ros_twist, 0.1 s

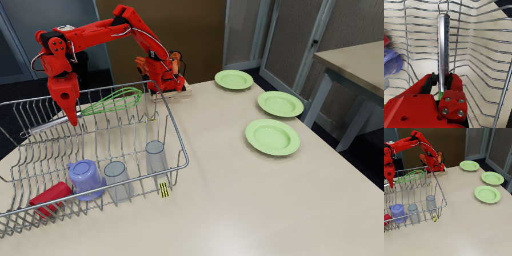R 127 -228 84, 6 -7 -100, -99 -12 -5, 15. Camera 562 -98 382, -72 22 -66, 28 96 1

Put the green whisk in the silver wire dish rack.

twist: {linear: {x: -0.030, y: -0.026, z: -0.033}, angular: {x: 0.01, y: 0.01, z: -0.17}}
gripper: {position: 0.000}
